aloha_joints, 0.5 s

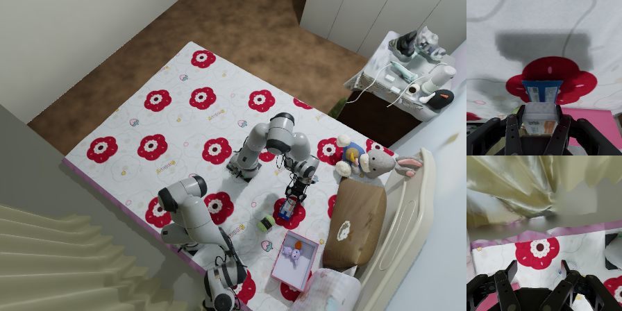R joints -49 -36 30 -153 21 119 64, 348 -411 275, 0 -1 -100, -99 13 -1, 82. L joints 7 9 10 -152 -67 126 -21, 374 266 75, 12 -71 -69, 99 13 3, 59. Camera 296 -279 1729, -24 32 -91, 80 60 0
[0.117, 0.152, 0.182, -2.661, -1.168, 2.207, -0.373, 0.66, -0.852, -0.634, 0.528, -2.668, 0.360, 2.079, 1.112, 0.91]

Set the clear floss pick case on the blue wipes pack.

[0.150, 0.314, 0.182, -2.575, -1.203, 2.146, -0.281, 0.21, -0.852, -0.634, 0.529, -2.668, 0.360, 2.079, 1.112, 0.91]
